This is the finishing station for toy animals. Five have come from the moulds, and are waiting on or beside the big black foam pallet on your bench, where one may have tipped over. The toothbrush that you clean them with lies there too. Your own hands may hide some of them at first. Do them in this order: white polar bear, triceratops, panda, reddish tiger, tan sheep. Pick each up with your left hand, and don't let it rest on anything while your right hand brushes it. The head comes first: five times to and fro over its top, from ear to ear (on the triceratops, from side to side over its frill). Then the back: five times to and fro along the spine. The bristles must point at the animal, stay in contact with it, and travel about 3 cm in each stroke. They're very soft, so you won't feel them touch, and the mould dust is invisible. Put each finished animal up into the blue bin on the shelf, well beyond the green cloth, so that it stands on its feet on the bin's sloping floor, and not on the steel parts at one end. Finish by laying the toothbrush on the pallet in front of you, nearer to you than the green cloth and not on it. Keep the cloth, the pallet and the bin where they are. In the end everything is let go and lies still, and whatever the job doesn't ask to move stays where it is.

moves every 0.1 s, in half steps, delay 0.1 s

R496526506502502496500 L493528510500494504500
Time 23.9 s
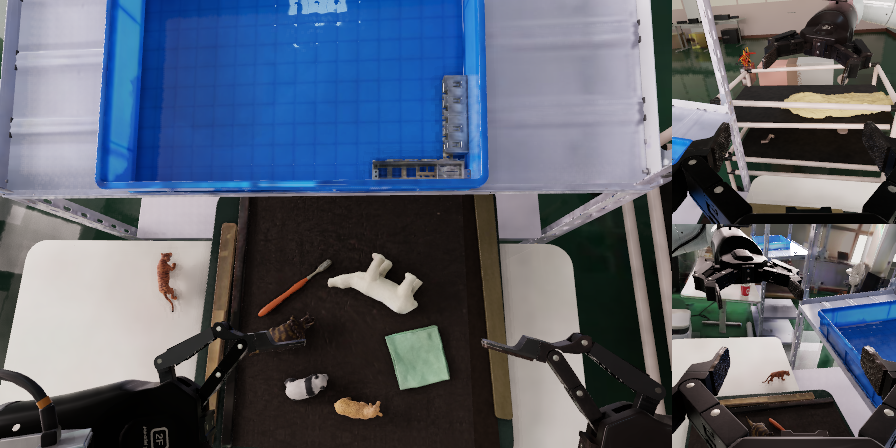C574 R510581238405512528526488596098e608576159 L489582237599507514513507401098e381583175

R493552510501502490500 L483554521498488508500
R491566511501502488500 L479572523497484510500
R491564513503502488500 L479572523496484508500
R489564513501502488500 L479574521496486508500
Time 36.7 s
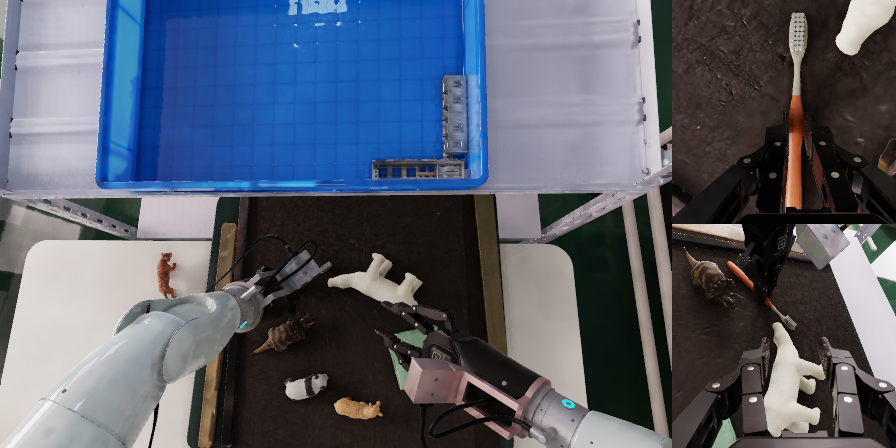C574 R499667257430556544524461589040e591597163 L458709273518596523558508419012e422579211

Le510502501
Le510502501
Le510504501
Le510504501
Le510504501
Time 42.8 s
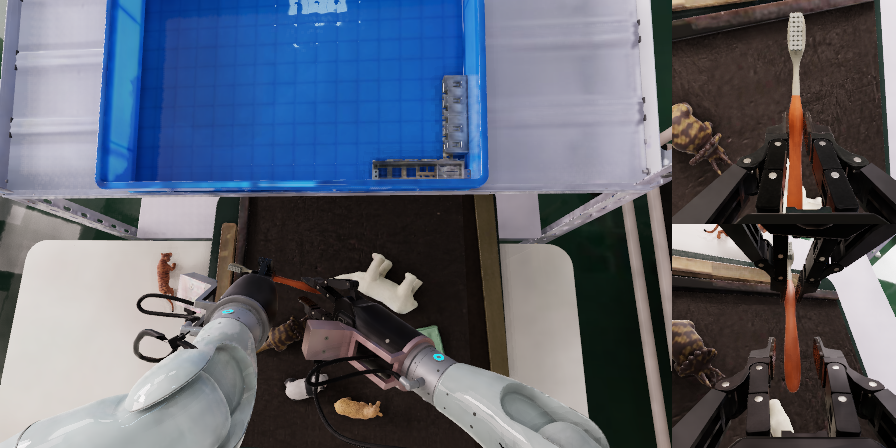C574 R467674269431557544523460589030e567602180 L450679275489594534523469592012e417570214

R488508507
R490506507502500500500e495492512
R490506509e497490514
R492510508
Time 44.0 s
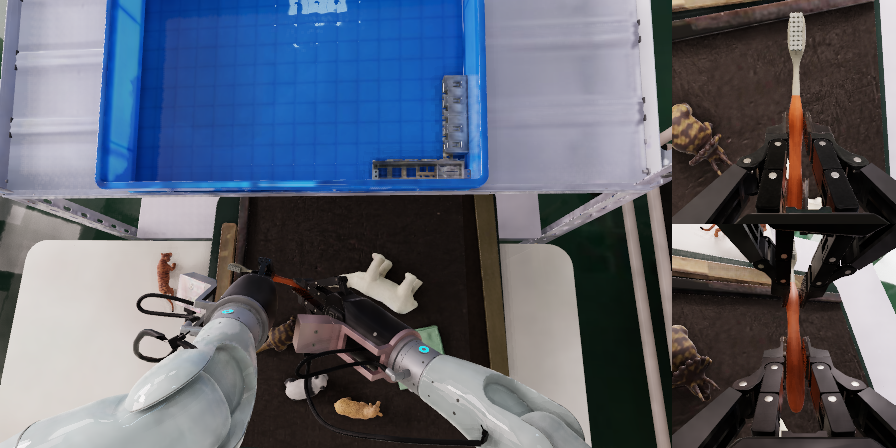C574 R463678271431557544523459588013e563601183 L450679275489593534524469592012e417570214

hold
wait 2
L500500500500500500533
L500500500500500500533
L500500500500500500527
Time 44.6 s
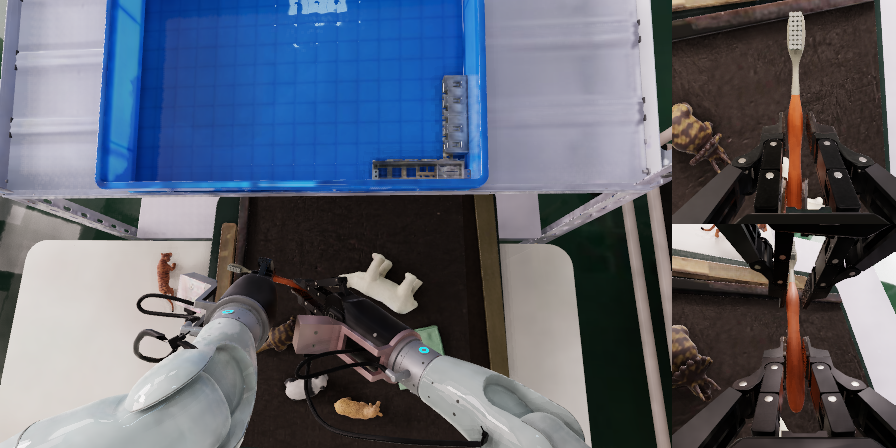C574 R463677271431557544523459588013e563601183 L450679275489594534524469592017e417570214

L500500500500500500509
hold
hold
hold
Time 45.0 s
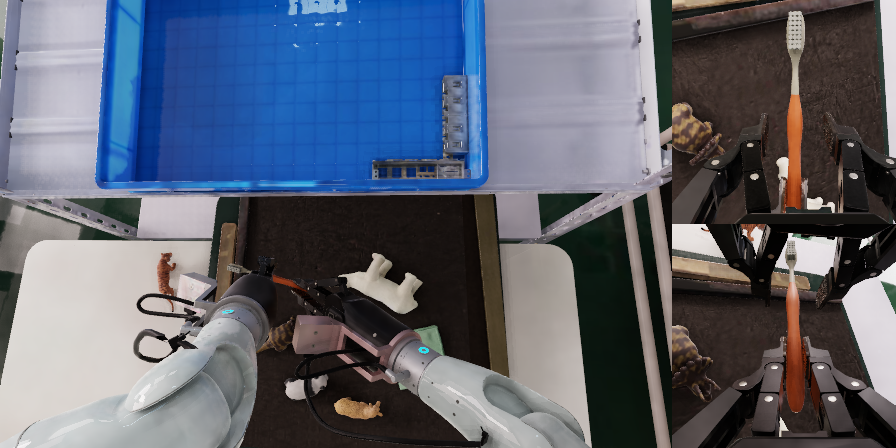C574 R463677271431557544523459588013e563602183 L450679275489594534524469592044e417570214

hold
R530508498 L500500500500500500518
R558516495 L500500500500500500518
R548518497 L500500500500500500512
R544508492
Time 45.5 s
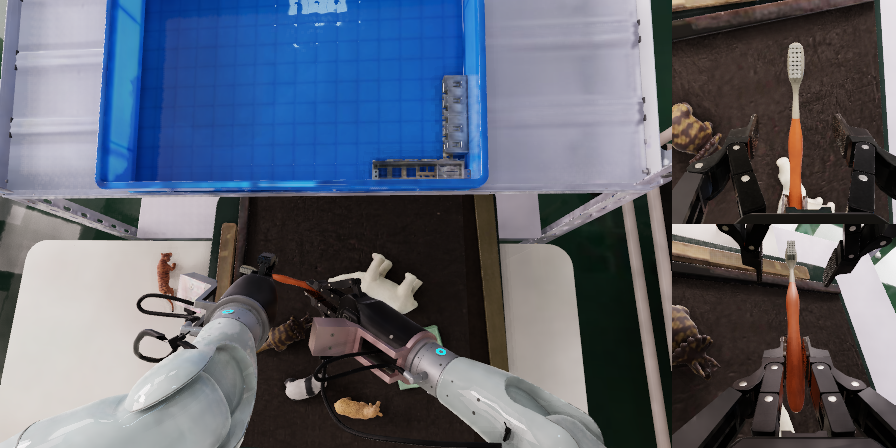C574 R469679270431557544522459588013e566602180 L450679275489594534524469592060e417570214

R555500487
R577506486
R546502491
R524496493496504506490
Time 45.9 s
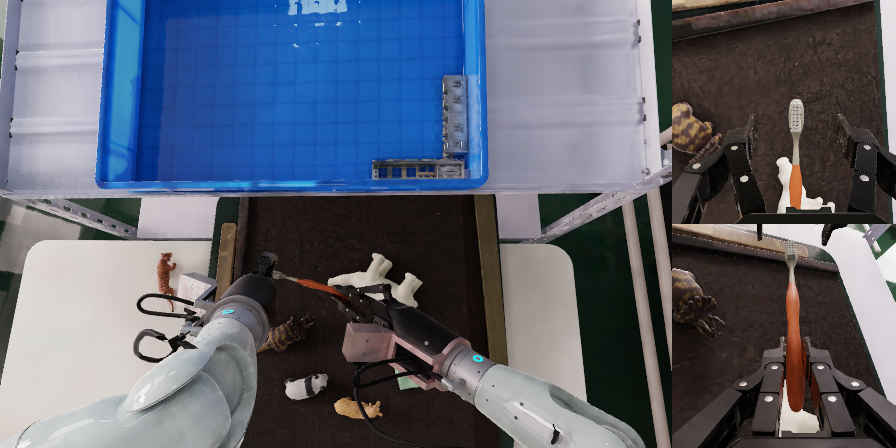C574 R480680268431557544522459588013e572602177 L450679275489594534524469592061e417570214

R520490493493508512490
R537492488485516519490
R541490488481522523490
R543490486479522525490
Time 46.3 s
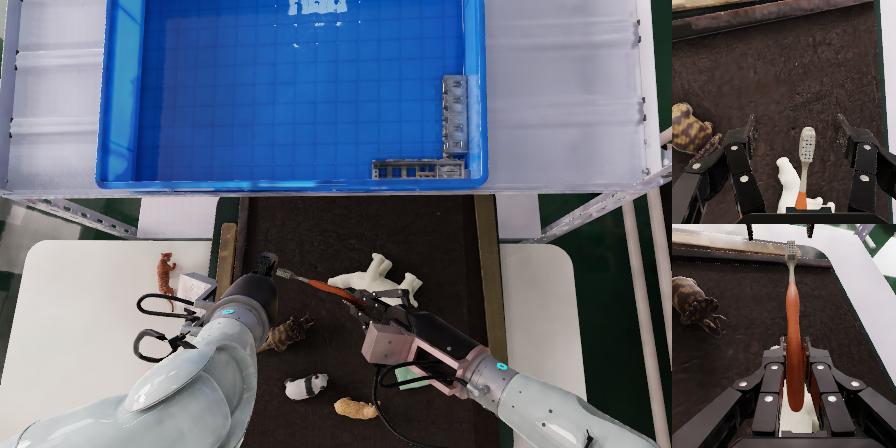C574 R485679266429554545531466589013e575603173 L450679275489594534524469592061e417570214

R541486486479520525490e525500473
R543486488479520525490e525498475 L510500499500502500500
R543486486479520527490 L520502497500506498500e502492504
R539484482479520527490 L532502494500510496500e502494502
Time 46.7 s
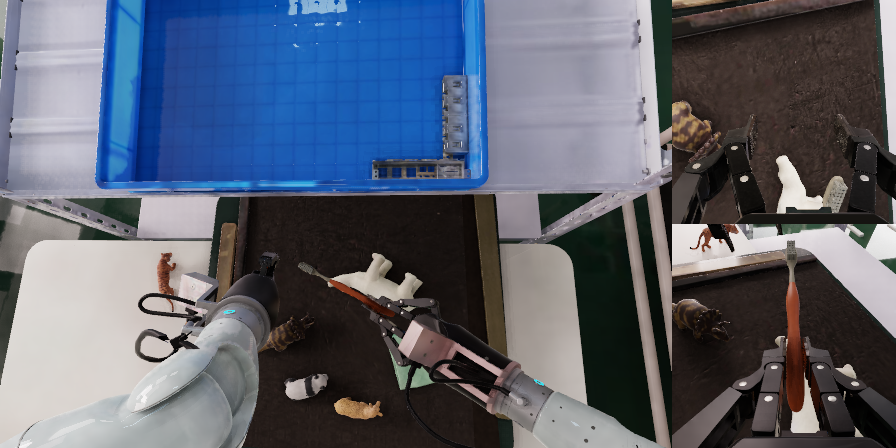C574 R495676263426547549551490586013e580604165 L451679275490594534524469592061e418570214

R537482484479518527490 L536500494502512496500
R535478482479516527490 L536502494502510498500
R535474482479518527490 L538506490500510498500
R533474480479516527490 L541506490500512496500
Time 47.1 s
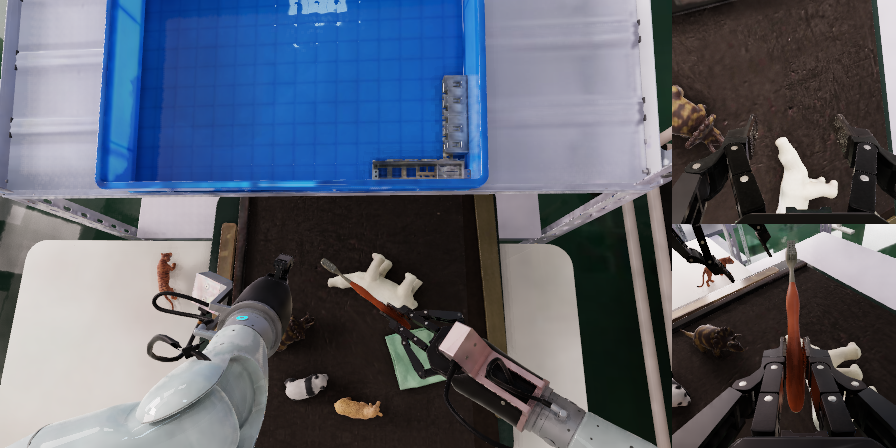C574 R502672259425540552561514578013e583604159 L458679274494593535530468590061e418570214

R529470480480514529490 L541506490500512496500
R529468480480516529490 L538506490500512496500
R525468479480516529490 L540506490500512496500
R521464477480512529490 L538506490500512498500
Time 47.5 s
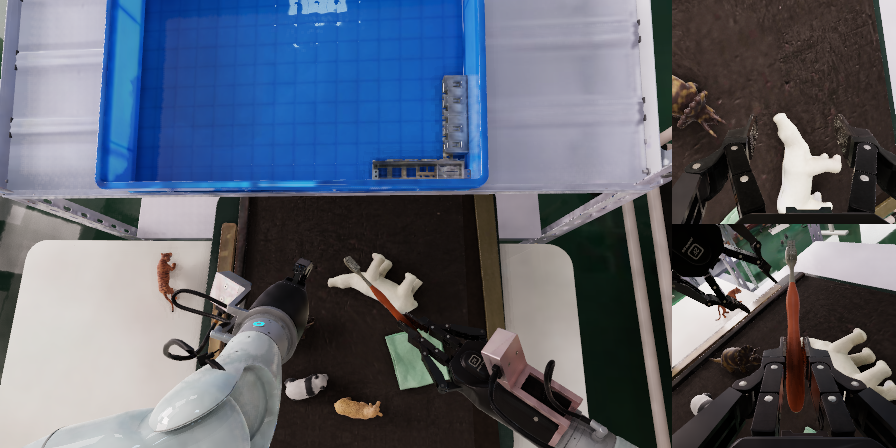C574 R508667254423532555564539566013e587604153 L466680273500593536536467587061e420571214

R519462479480512529490 L540506490500512498500
R521464479477512527490 L541506490500512496500
R517464477477510527490 L539506488500512496500
R519460479480510529490 L537508488502510496500
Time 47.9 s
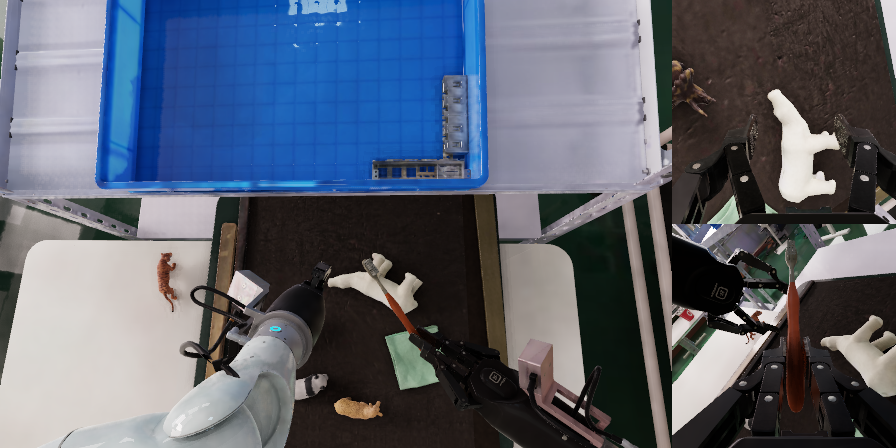C574 R512660249422525557559563551013e590603148 L473681271504593536543466584061e421572214

R519462477480510529490 L539508488502510496500
R519464479480510529490 L539512486500510498500
R519462479480508529490 L537514488500510498500
R519462479480508529490 L537516488502508498500
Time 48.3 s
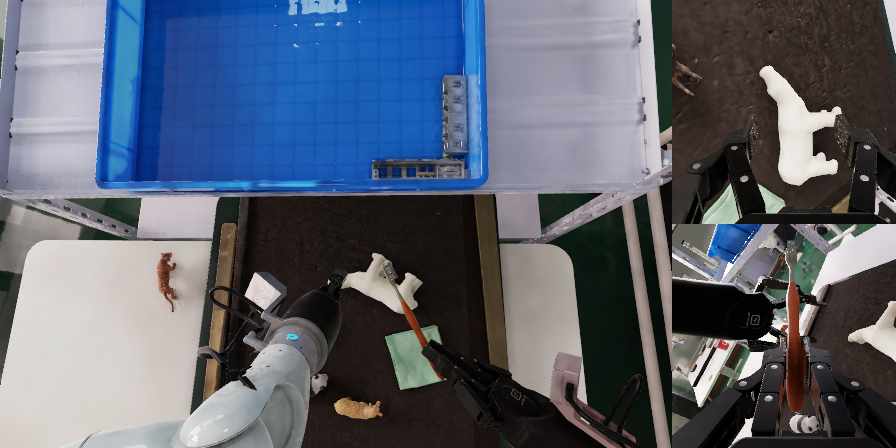C574 R515652245422518560546581536013e592601143 L480682270509593537547464580061e423574214

R521464479480508529490 L535518488502506498500
R519462477480506529490 L539520484502506498500
R519462479478506529490 L537520486502504498500
R521464479478506529490 L535524484502504498500
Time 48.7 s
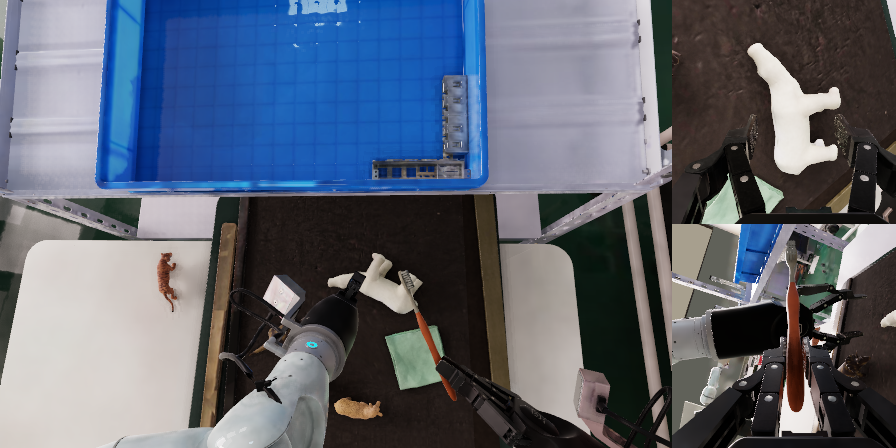C574 R519645240422511561528594519013e594600139 L487685269511592539550461578061e426577213

R517462477480504531490 L533524484504504498500e515534485
R517466479481504527490 L529524482504502498500e513536483
R515474483483502523490 L525526479
R511476485487502519490 L521522483502502498500
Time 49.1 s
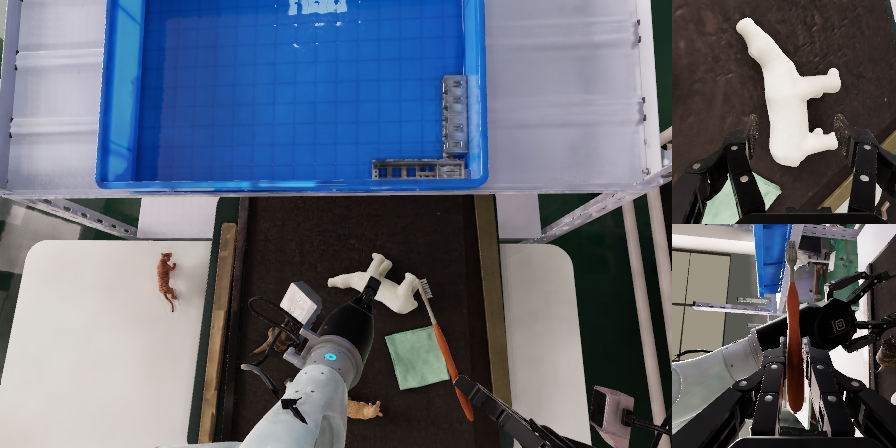C574 R522638236422504563508600503013e596598135 L493688267513590541550458575061e429582211

R508486494495502510490 L512512491
R506488494496500508490 L509512487
R506486494495500510490 L510510493502500500500
R506486494493500510490 L512510493
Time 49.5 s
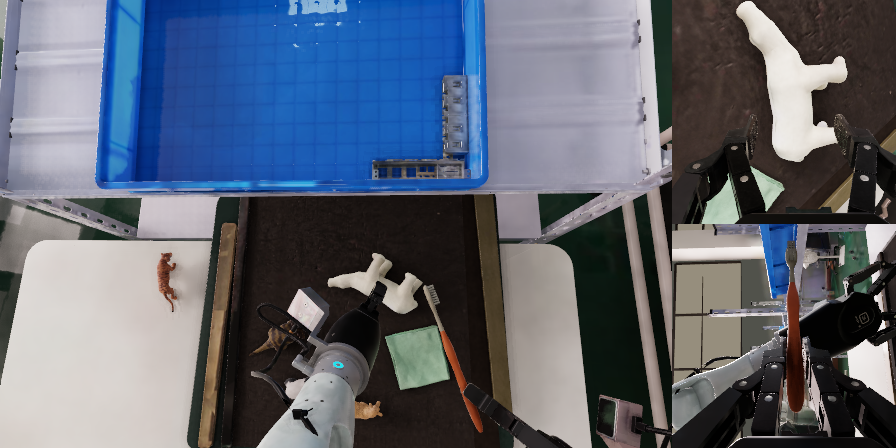C574 R524635234422501563499600497013e596597134 L495690266514589543550456575061e430585210

R506488492493500510490 L511512489502502498500
R508488492494502508490 L510512491
R506490492492502508490 L507514490
R504492498496500506490 L506508494
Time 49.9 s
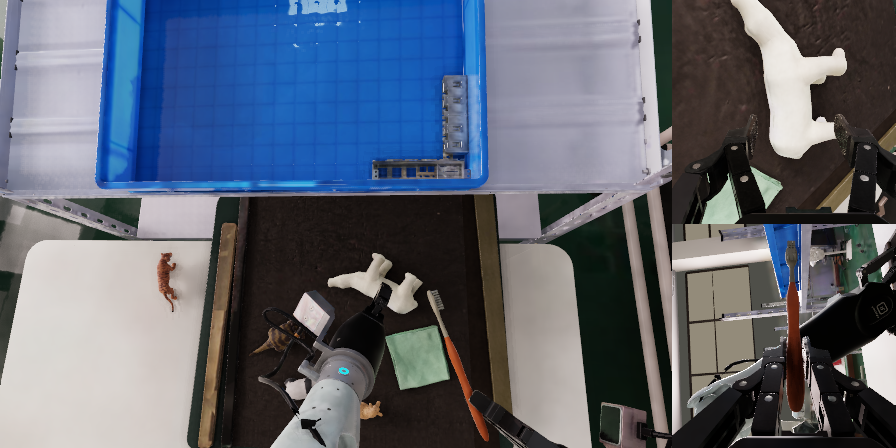C574 R525633232423499563491599492013e597597133 L498692265515588544550454574061e431587209

R504496502 L504504496
hold
hold
hold
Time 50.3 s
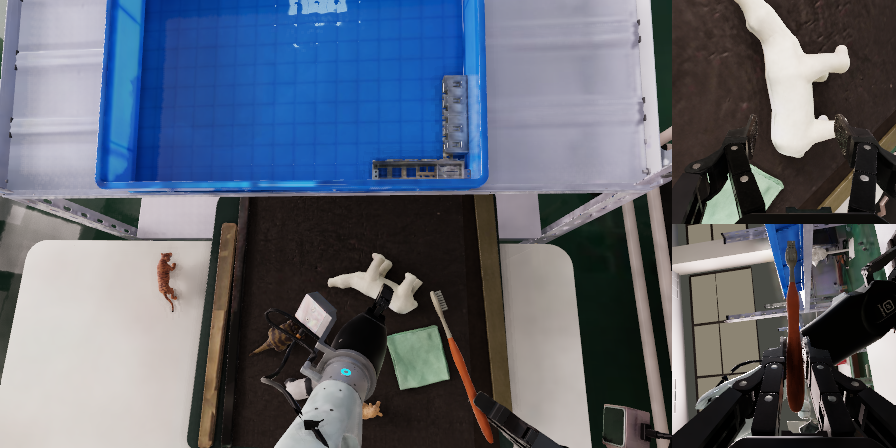C574 R526632232423498564490599491013e597597133 L498692265515588544550454574061e432587209

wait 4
L500518508508500496500
L503534514515502489500
L496536496508502494500
L492536492508502494500
L501524510515502489500
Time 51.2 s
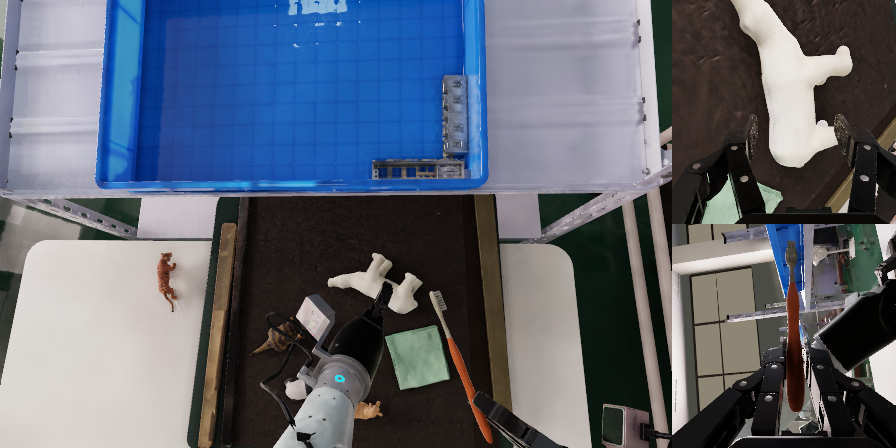C574 R526632232423498563490599491013e597597133 L499697267520584550549447570061e429593204

L494532498510502491500
L494530496
L498520504
L503512510e508512492
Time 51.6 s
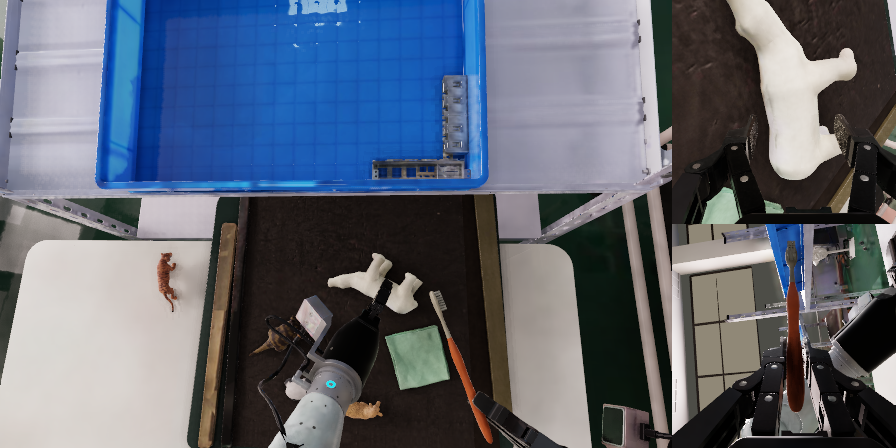C574 R526632232423498563490599491013e597597133 L500701269526579556546439564061e425599198

L508510508e509512489
L506514504
L506514506
L506506506
